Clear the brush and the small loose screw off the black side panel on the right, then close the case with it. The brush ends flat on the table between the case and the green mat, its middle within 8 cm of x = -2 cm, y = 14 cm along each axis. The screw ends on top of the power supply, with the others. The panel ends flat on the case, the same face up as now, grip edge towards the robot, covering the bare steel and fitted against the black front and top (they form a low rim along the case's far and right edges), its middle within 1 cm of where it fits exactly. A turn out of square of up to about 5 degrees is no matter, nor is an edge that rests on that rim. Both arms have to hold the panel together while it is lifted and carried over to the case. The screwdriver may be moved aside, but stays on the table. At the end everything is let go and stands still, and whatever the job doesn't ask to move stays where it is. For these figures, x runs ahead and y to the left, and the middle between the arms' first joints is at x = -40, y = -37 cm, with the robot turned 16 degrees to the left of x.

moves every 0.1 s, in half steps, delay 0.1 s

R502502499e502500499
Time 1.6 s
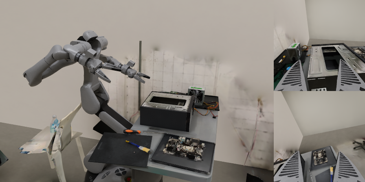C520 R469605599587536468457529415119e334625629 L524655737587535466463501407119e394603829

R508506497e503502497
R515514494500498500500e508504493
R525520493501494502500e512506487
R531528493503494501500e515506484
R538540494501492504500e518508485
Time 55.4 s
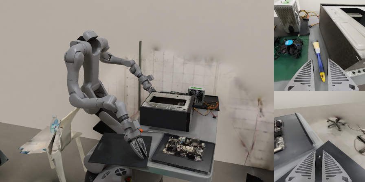C520 R511718554545569444422500437019e404659646 L549706761560571463453493412047e428616832

R496508500
R496508501
R496508501
R496508501
R496508501
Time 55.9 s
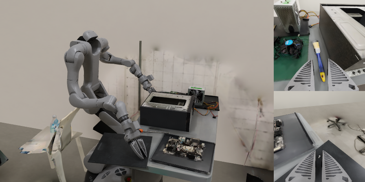C520 R511718554545569444422500437019e404659646 L549706761560571463453493412047e428616832

R496508501
R494506502
R494504502500500500495
R496504501500500500495
R496504501501500502494
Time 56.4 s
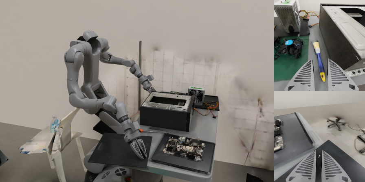C520 R510719554545569444422500437015e404659647 L549706761560571463453493412047e428616832

R496504501501500502495
R496504501500500500495
R498504501500500500495
R498502501501500502495
R498502501501500502495
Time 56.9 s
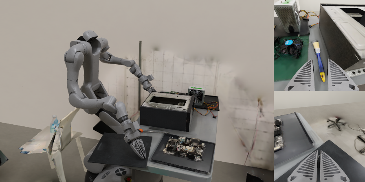C520 R510719554545569444422500437005e404659647 L549706761560571463453493412047e428616832

R498502501500500500495
R498502501500500500495
R498502501500500500507
hold
hold
hold
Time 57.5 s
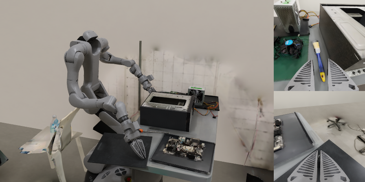C520 R510719554545569444422500437005e404659647 L549706761560571463453493412047e428616832

R498502501500500500524
R498502501500500500524
R501502504502500499514
R502504506
R502504506
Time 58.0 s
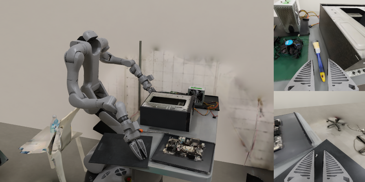C520 R510719553545569443422499438027e404659647 L549706761560571463453493412047e428616832

R501504504
R501504504
R502496506
R502490506
R501486504
R501480497
R503484497
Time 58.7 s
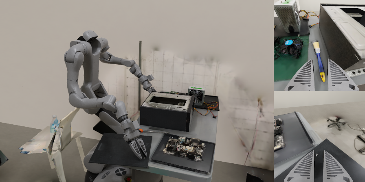C520 R510718555545570444422500437028e404659647 L549706761560571463453493412047e428616832

R505488496
R505492496
R505492496
R503492497
R503492497
R503494497
R503496497
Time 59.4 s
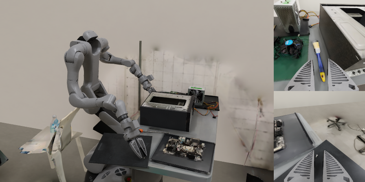C520 R510717554545570444422500437028e404659647 L549706761560571463453493412047e428616832

hold
hold
hold
R501502502500500500495
R503504503500500500495
R504506505500500500494
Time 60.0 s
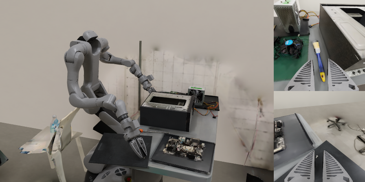C520 R510717554545570444422500437024e404659647 L549706761560571463453493412047e428616832

R504506505
R503504503
R503504503
R503504503
R505504502
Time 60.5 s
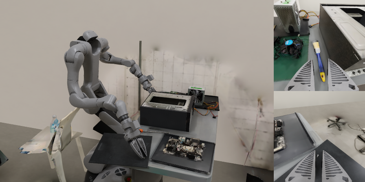C520 R511718555545570444422501437020e405659647 L549706761560571463453493412047e428616832

R505504502
R506502504
R503504503
R503504501
R503506501
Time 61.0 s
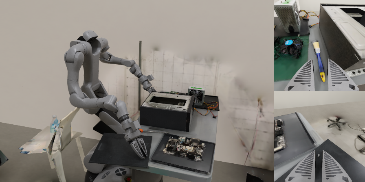C520 R511719555545570444422501438020e405659647 L549706761560571463453493412047e428616832

R501504502
R501504502
R501504502
R501504502
R501506502
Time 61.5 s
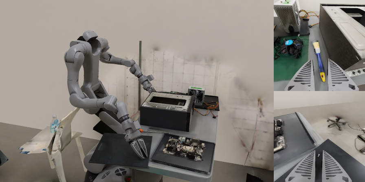C520 R511719555545570444422501438020e405659647 L549706761560571463453493412047e428616832

R499506503498498501495
R499504503501500502495
R499504503501500502494
R499504503501500502495
R498504501500500500495
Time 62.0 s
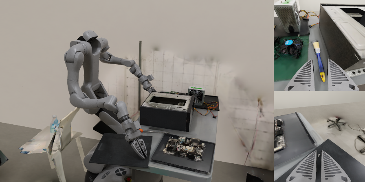C520 R512719555545569444422500437012e405659647 L549706761560571463453493412047e428616832

R498504501500500500495
R498504501500500500495
R498504501501500502495
R499502503501500502495
R497502503501500502495
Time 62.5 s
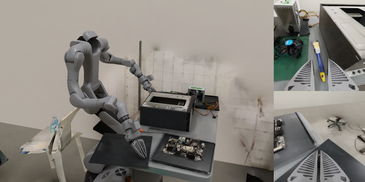C520 R512719555545569444422500438005e405659647 L549706761560571463453493412047e428616832

R496504501500500500507
R498502501
hold
hold
hold
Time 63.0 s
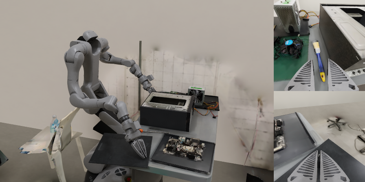C520 R512719555545569444422500438005e405659647 L549706761560571463453493412047e428616832

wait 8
R499496503
R499490503
R500484500
R500476496
R503480497
R505488496
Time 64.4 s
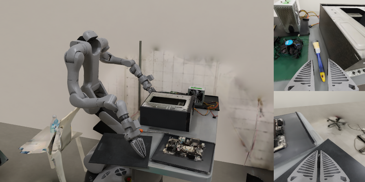C520 R511718556545570444422500437005e405659647 L549706761560571463453493412047e428616832

R505490496
R505490496
R505490496
R505490496
R505492496
R503496497
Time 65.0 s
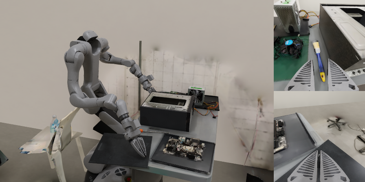C520 R511717556545570444422500437005e405659648 L549706761560571463453493412047e428616832

hold
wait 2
R497500510500498500500
R494500519500494500500
R491504527501492502500
R492506531501492502500
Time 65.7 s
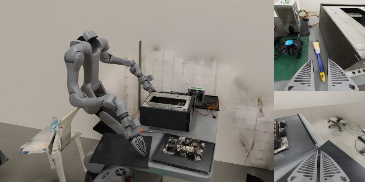C520 R511715557546569445423500436005e403659648 L549706761560571463453493412047e428616832

R493506532501492502500
R490506531501492502500
R490506531501492502500
R492508531500492500500
R492508531500492500500
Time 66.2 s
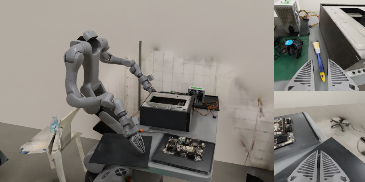C520 R510715564549569448427500432005e398660649 L549706761560571463453493412047e428616832

R491506529501494502500
R491504529501494502500
R490506531501492502500
R491506533501492502500
R490506531500492500500
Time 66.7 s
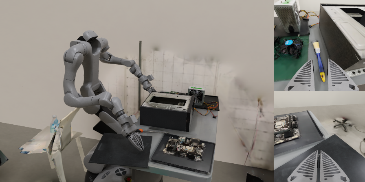C520 R508715570552569450431500428005e393660650 L549706761560571463453493412047e428616832

R490506531500492500500
R490506529499492503500
R492504531501492502500
R492506531501492502500
R490506531500494500500
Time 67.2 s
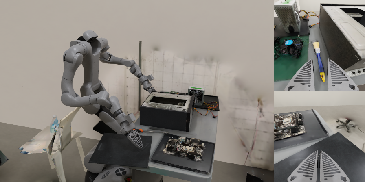C520 R507715576555569453435500424005e388660651 L549706761560571463453493412047e428616832

R490506531500494500500
R491504527500492500500
R493504526499492503500
R491510522
R492516520501496502500
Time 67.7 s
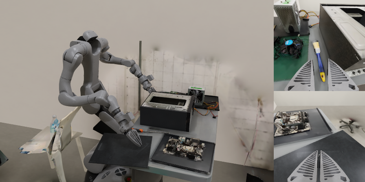C520 R505716583557569457440500420005e383660652 L549706761560571463453493412047e428616832

R493514511
R497512503
R496512501
R497510503
R497508503
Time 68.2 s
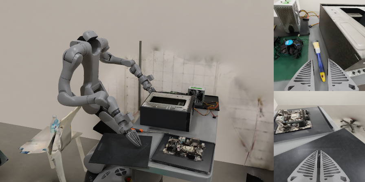C520 R505718584558570458440501420005e381659652 L549706761560571463453493412047e428616832

R497508503
R497508503498498501516
R499506503498498501516
R496506501500500500510
R496504501
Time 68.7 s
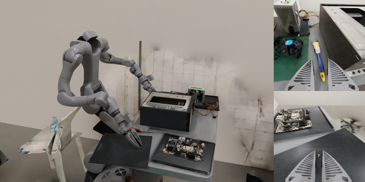C520 R505718585558569458441500419019e381659652 L549706761560571463453493412047e428616832

R497504503
hold
hold
R495492504
R490484508
R486480509
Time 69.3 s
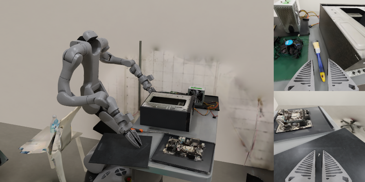C520 R504718585558569458441500419020e380659653 L549706761560571463453493412047e428616832

R486480509
R486478509
R486478509
R486478509
R488478507
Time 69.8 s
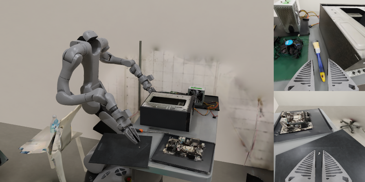C520 R501712587558569458441500419020e378659654 L549706761560571463453493412047e428616832

R488478507
R488478509
R488478509
R488478509e490498491
R491486505e491498488
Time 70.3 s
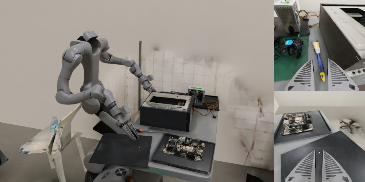C520 R499707589558570458441501419020e377659656 L549706761560571463453493412047e428616832

R495494498
hold
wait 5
R494504500502500499500e493498498
R477518500511500496500e471492496
R456528501524502489500e442484494
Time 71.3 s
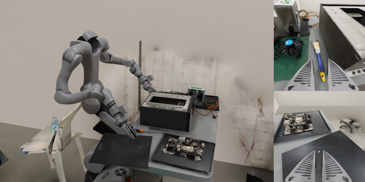C520 R497706590559570459441502419020e374658654 L549706761560571463453493412047e428616832

R431530498531504486500e416472492
R415514489532504482500e396458489
R407486474530506476500e385444489
R407454462524506474500e383430488
R414426453517506472500e390422485
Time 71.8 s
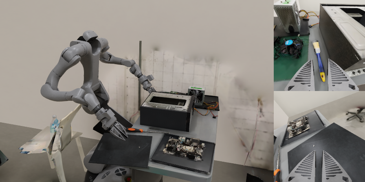C520 R480704585571565475442535426020e353648651 L549706761560571463453493412047e428616832

R426406449511504472500e403418485
R438402453506502475500e420424487
R455416465503500480500e443438489
R473450480502500489500e468460493
R486484492e486484497
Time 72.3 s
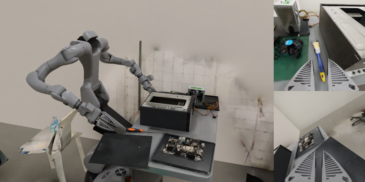C520 R466679573584549477451553431020e333632648 L549706761560571463453493412047e428616832

R495498498
hold
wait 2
R497504497502502499500e501502502
R488514485509506495500e505508509
R475528473517510487500e513518517
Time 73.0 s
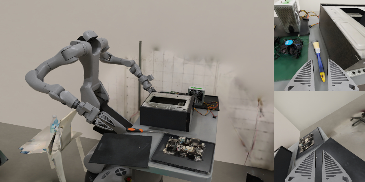C520 R464679572585548477451555432020e332631648 L549706761560571463453493412047e428616832

R465540462523514481500e520528525
R452548456529518474500e526534529
R441554456533524469500e532538535
R430562460536528463500e538540539
R424564468534530460500e542542540
